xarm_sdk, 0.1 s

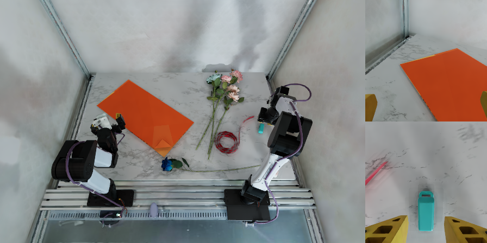R 372 -454 60, 17 -6 -98, -32 -95 0, 33. L 353 353 124, 94 30 -16, 32 -94 13, 93. Camera -162 -8 967, 51 -1 -86, -1 -100 1
right.set_servo_cartesian([372.2, -454.4, 60.2, 179.8, -10.4, -18.8])
right.set_gripper_position(303)
left.set_servo_cartesian([353.0, 352.5, 123.9, 141.2, -78.4, 57.3])
left.set_gripper_position(850)

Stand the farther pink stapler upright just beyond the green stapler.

right.set_servo_cartesian([333.7, -459.3, 86.5, 179.9, -8.8, -12.5])
right.set_gripper_position(329)
left.set_servo_cartesian([353.0, 352.6, 124.1, 141.0, -78.4, 57.5])
